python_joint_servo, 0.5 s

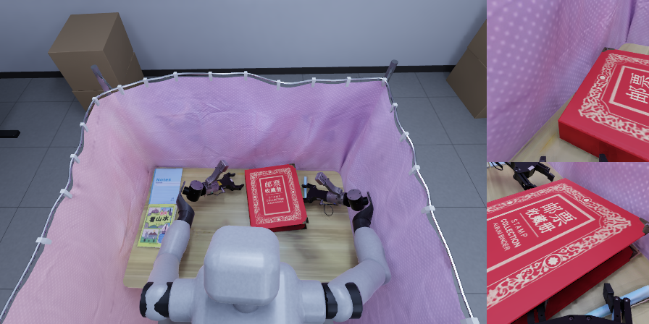R joints 32 40 -32 -50 26 -5 63, 531 -252 42, 41 78 -47, 88 -47 -1, 71. L joints -34 13 23 -53 -2 14 -45, 605 61 36, 51 -70 -49, -81 -58 -1, 71. Camera -123 -12 1240, 57 3 -82, 1 -100 -3
right.servo_j([0.555, 0.705, -0.554, -0.873, 0.454, -0.092, 1.097])
right.gripper.move(0.071)
left.servo_j([-0.589, 0.234, 0.399, -0.932, -0.042, 0.239, -0.783])
left.gripper.move(0.071)

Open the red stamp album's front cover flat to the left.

right.servo_j([0.495, 0.829, -0.482, -1.304, 0.544, 0.211, 0.991])
left.servo_j([-0.500, 0.414, 0.289, -1.190, -0.138, 0.318, -0.921])
